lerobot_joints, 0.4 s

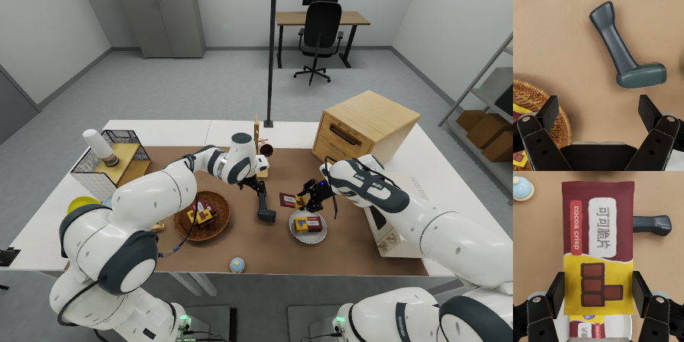R joints 12 -23 0 -145 47 124 -103, 405 -165 188, 2 63 -77, 100 -1 3, 66. L joints -30 2 -7 -116 -2 123 -8, 477 56 163, 4 -6 -100, -43 -90 3, 87. Camera -81 17 964, 65 1 -76, 1 -100 -1
{"right_j1.pos": 11.7, "right_j2.pos": -22.6, "right_j3.pos": -0.3, "right_j4.pos": -145.3, "right_j5.pos": 47.1, "right_j6.pos": 124.1, "right_j7.pos": -103.3, "right_grip.pos": 75, "left_j1.pos": -30.2, "left_j2.pos": 2.3, "left_j3.pos": -7.0, "left_j4.pos": -115.7, "left_j5.pos": -2.3, "left_j6.pos": 123.0, "left_j7.pos": -8.3, "left_grip.pos": 99}

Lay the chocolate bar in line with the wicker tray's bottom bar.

{"right_j1.pos": 11.0, "right_j2.pos": -19.0, "right_j3.pos": 6.1, "right_j4.pos": -139.9, "right_j5.pos": 33.5, "right_j6.pos": 124.1, "right_j7.pos": -90.4, "right_grip.pos": 30, "left_j1.pos": -29.5, "left_j2.pos": -6.4, "left_j3.pos": -6.4, "left_j4.pos": -122.2, "left_j5.pos": -7.9, "left_j6.pos": 121.5, "left_j7.pos": 16.4, "left_grip.pos": 100}
